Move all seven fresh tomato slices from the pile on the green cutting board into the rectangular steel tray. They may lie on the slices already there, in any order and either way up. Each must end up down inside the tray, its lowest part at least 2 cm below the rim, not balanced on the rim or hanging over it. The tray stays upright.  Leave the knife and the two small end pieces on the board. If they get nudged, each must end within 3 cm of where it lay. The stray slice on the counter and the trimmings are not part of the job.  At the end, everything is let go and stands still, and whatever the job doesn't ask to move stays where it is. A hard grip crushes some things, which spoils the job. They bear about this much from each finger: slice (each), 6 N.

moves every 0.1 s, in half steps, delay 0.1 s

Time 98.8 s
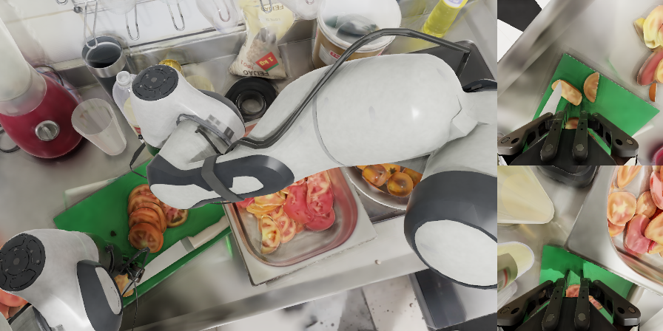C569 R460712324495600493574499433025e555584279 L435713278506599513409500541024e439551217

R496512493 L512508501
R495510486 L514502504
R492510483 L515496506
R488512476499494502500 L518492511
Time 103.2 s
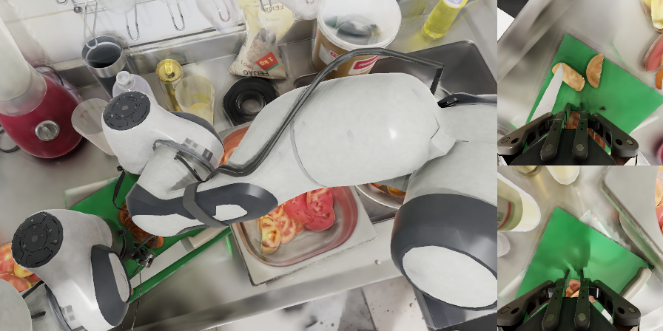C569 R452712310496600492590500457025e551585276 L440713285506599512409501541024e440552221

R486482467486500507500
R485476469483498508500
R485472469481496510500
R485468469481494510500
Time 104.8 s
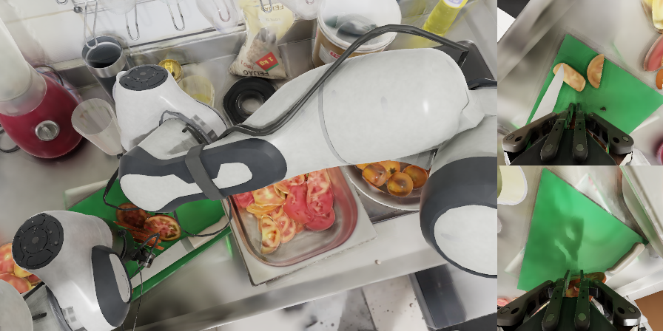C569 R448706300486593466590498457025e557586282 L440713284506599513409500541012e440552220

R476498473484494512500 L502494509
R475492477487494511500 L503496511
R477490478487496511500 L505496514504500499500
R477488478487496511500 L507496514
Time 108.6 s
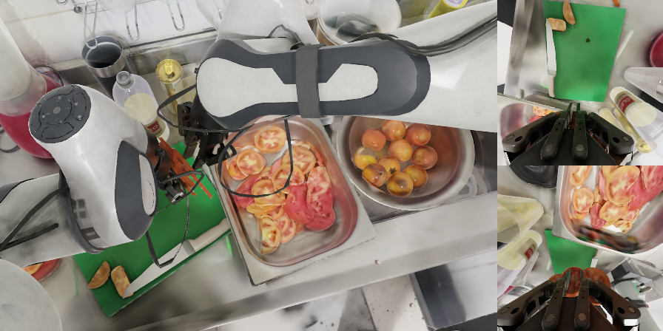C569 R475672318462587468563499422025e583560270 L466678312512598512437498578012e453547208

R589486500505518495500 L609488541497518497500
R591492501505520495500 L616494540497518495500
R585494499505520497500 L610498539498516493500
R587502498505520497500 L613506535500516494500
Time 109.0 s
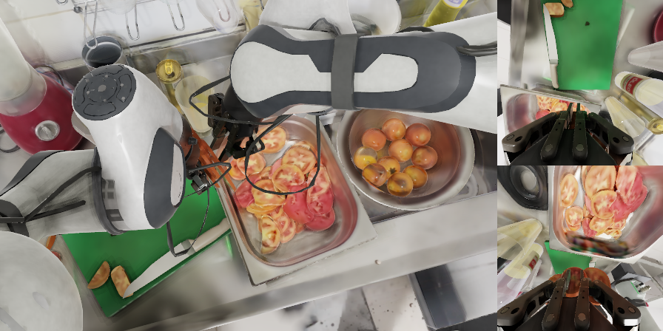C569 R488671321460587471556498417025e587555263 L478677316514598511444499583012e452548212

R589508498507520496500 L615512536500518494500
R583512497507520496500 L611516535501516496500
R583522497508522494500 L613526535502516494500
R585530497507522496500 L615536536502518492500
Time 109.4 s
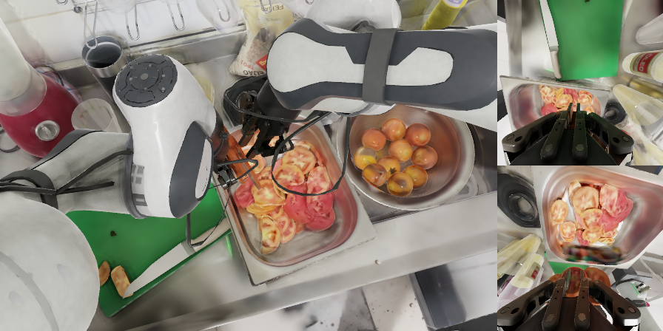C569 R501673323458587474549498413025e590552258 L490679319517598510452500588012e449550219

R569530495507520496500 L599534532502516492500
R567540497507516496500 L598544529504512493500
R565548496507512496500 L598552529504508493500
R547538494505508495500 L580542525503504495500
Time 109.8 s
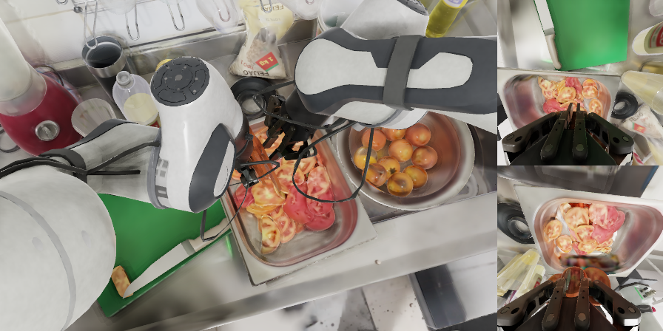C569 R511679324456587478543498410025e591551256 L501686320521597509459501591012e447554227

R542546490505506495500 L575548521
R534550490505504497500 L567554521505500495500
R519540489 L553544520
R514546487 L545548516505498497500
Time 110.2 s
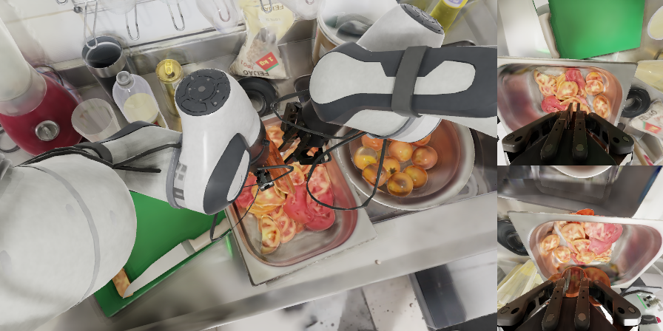C569 R519686324457588481541500409025e593551257 L508693321524597509460501592012e447559235

R506548485 L540548514505498497500
R502542486 L535544517
R500540485 L531542514505500497500
R500536485 L529538514
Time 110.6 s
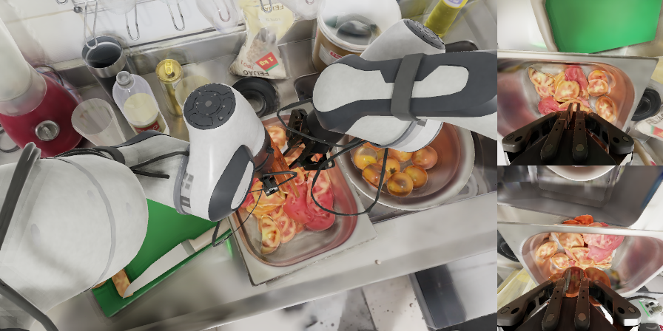C569 R520692324457588481540500409025e594553261 L510699321525596509459502591012e447562238

R500532485 L527532515505500497500
R500528485 L525528515505500497500
R500526485 L526526513507500498500e515518522
R500524485 L524524512507500498500e515518520
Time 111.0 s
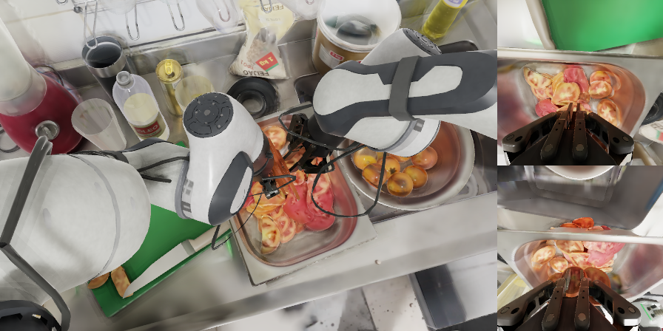C569 R521696324456588481540501408025e595555264 L510703321527596510459502591012e446564241

R498524483 L522524510506502500500
R499522481 L521522507
R497518481 L519516507
R496512483 L519510507
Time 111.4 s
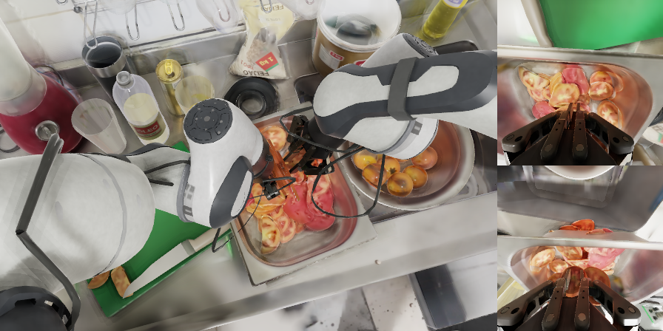C569 R521698324455587481540501408025e595556266 L511705321527596511458502591012e447565243

R496510483 L519508507
R496510483 L519508507
R496510483 L519508507
R496510483 L519508507
R496510483 L519508507
R496510483 L519508507
R507504487 L515508506504502499500
R518500492 L510508503505502497500
R528492495 L504506501505502497500
R535486499 L497504497505502495500
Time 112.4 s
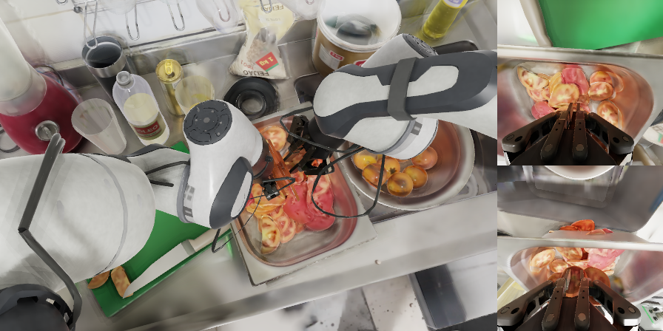C569 R521698325455587481540501408025e595556266 L511706322528595512458501591012e446566243

R539474500500498494500 L486498490505502497500
R543464501500500492500 L475492485
R545454503503500490500 L462486478502502499500
R548446506505500487500 L451482473
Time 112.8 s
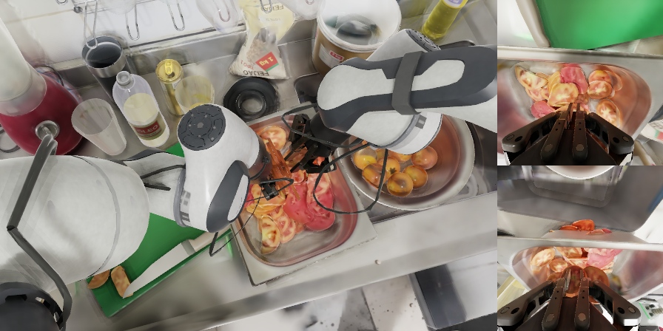C569 R521695324455586478542499409025e595555264 L510704322531594514458500591012e443565242

R553440510508502486509 L445474465499502502506
R559436513508504486509 L438468459499502504506
R566430515508506484523 L437450455498502508524
R572428519506508483515 L438436451496502509519
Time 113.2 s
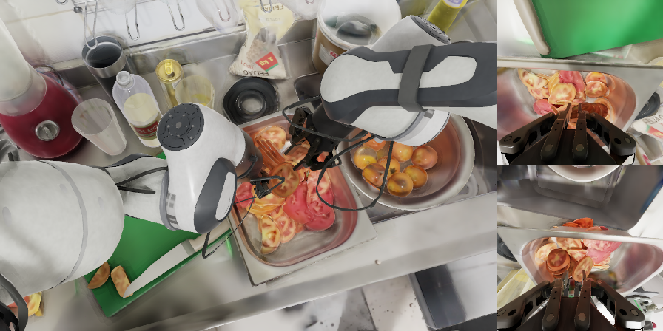C569 R522688325456587479544500410034e594552259 L507699322535592516458500591019e439563238

R576426520506508483534 L439422449495502513540
R579426522507510481521 L439416447492502516530
R579428522507510481539 L437418449493502519540
R579432522507510479526 L437424449493502521539e576430383
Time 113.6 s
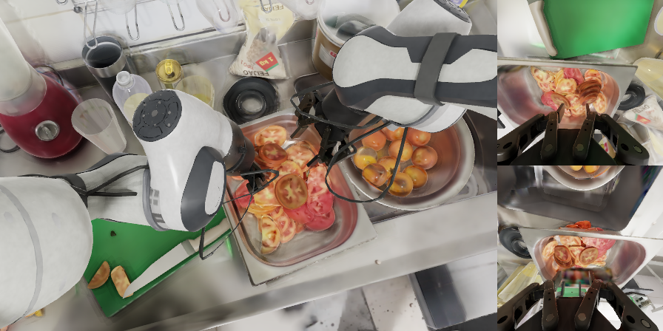C569 R527678327458588480544500410074e593549250 L504683321536592516458501591067e439556227

R572450517507508481520 L444456453493502521527e571448409
R563466512506508483508 L449486456493502521515
R555480510506508485500 L456506462494500517500
R552488507504508485500 L463514466495500513500
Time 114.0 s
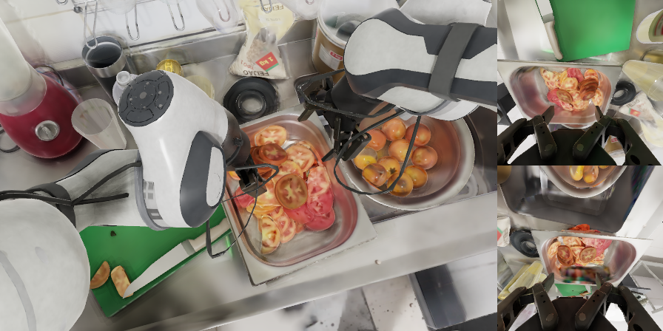C569 R529674328459589481544501410088e592548246 L501677319532593515459499591088e443551220

R552492507504508486500 L467518469493500511500
R552492507504508486500 L466516473493500511500
R544490505503508488500 L469512477496500509500
R533492500504506491500 L472504487498500508500
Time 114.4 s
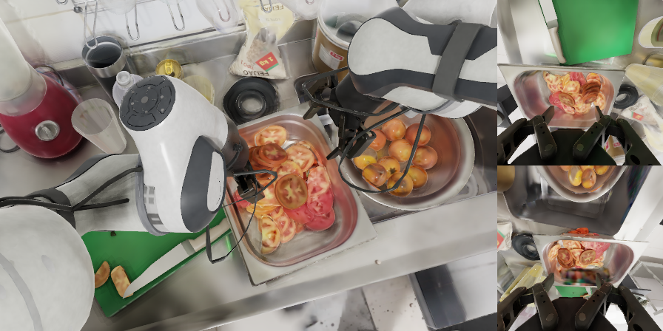C569 R533674329462591482541499409088e592547245 L499679316530594513459501591088e445550218

R517494496503502495500 L483500494500500506500
R505498495 L492498498
hold
R496504499 L504500501
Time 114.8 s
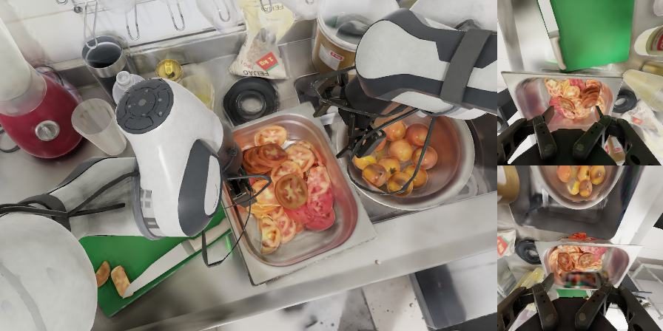C569 R536672329465592484540500408088e591546242 L496679315527595513459499591088e446549217

R493504502 L508500502
R491504502 L508502502
R491504504 L508502502
R491504504 L508502502
R493504504 L508502502
R493504504 L508502502
R493504504 L506502502
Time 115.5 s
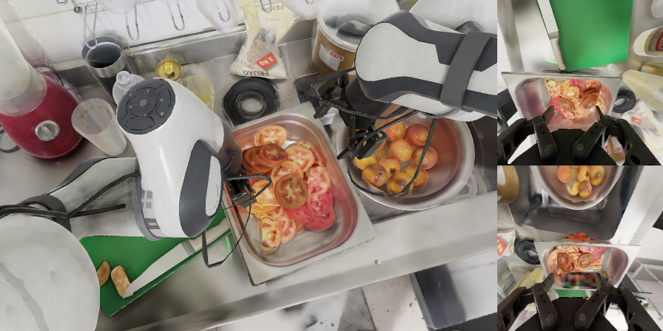C569 R536673328465592484540500409088e591546241 L496679315527595513459499591088e447549216

R493504504 L505502503
R495502505 L505502503
R496500507 L505500503
R496498507 L505500503
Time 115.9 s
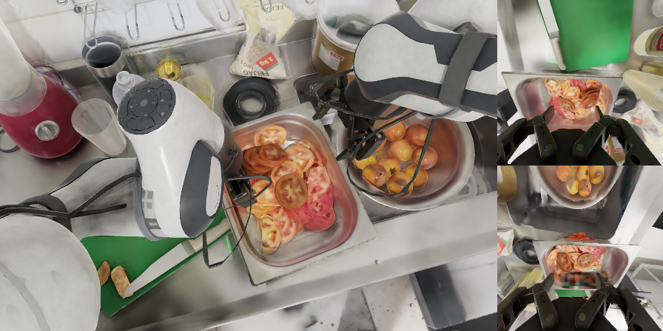C569 R535673328464592483541499409088e591547242 L497680314527595513459500591088e447549216

R498498506 L503498505
R499500504 L503498505
L501498504
L501498504
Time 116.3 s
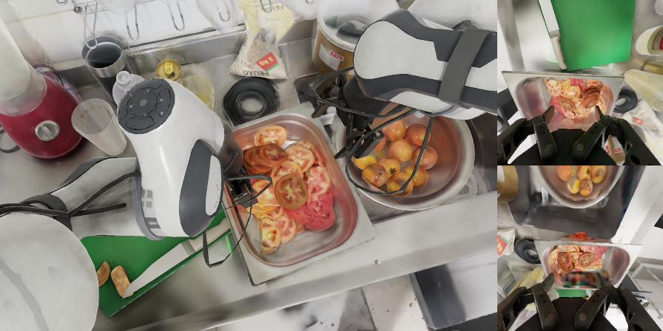C569 R535673329464592484540500409088e591547243 L497680315528595512459500591088e446550217

hold
hold
hold
hold
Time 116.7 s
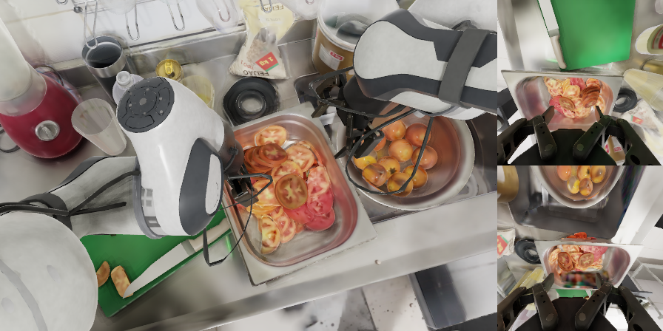C569 R535673329464592484540500409088e591547243 L497679315528595513459500591088e446550217

hold
hold
hold
hold
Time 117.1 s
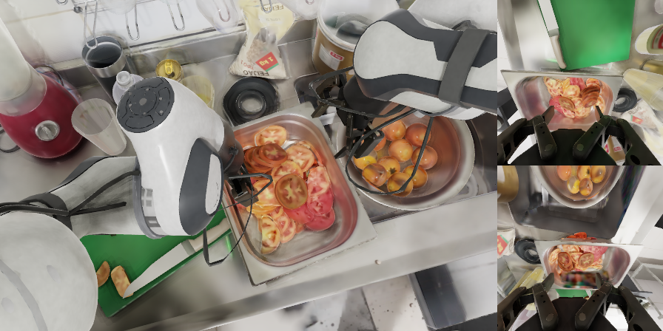C569 R535673329464592484541500409088e591547243 L497679315528595513459500591088e446550217

hold
hold
hold
hold
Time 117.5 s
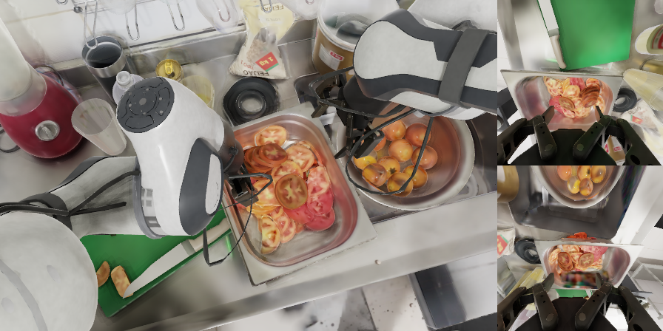C569 R535673329464592484541500409088e591547243 L497679315528595513459500591088e446550217

done
